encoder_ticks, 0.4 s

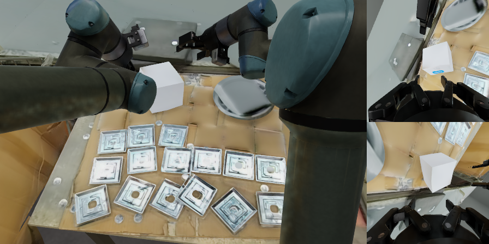R joints 91 -55 91 -157 -51 2, 742 16 127, 38 65 -66, -32 76 56, 88. L joints 63 -78 115 -158 -80 -132, 638 186 147, 53 -8 -84, -81 -34 -48, 65. Camera -6 0 663, 64 3 -77, 2 -100 -2
3088,1423,3083,262,1466,2075,88,2769,1160,3352,245,1134,545,65

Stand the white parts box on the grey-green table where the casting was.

3138,1417,3124,122,1463,2172,88,2769,1160,3352,245,1134,545,66
